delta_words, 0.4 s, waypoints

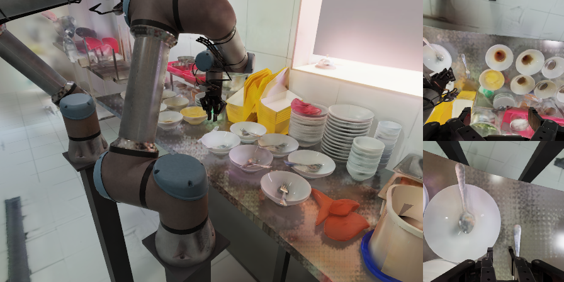R 3 475 1119, -5 100 -7, -82 0 57, 25. L -260 128 1216, 34 88 33, -71 1 70, 88. Camera 598, 0 47 88, 100 0 0

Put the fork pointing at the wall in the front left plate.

R left 16 down 90 away 70 tipaway 4 cw 1 tipright 3 open 1
